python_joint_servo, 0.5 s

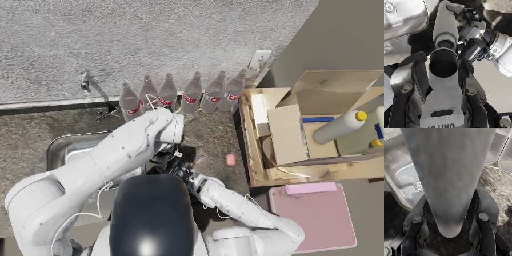R joints 95 27 -127 -135 -48 2 9, 329 -46 114, 58 78 -21, 80 -60 0, 50. L joints 108 94 -143 -83 -85 42 -71, 324 -46 315, 0 0 -100, -17 -99 0, 37. Camera 102 -21 1194, 32 -15 -94, -8 -99 13
right.servo_j([1.652, 0.473, -2.217, -2.360, -0.840, 0.042, 0.162])
right.gripper.move(0.050)
left.servo_j([1.892, 1.634, -2.494, -1.450, -1.481, 0.730, -1.241])
left.gripper.move(0.037)

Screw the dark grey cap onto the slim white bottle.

right.servo_j([1.653, 0.480, -2.231, -2.347, -0.853, 0.039, 0.153])
right.gripper.move(0.010)
left.gripper.move(0.000)
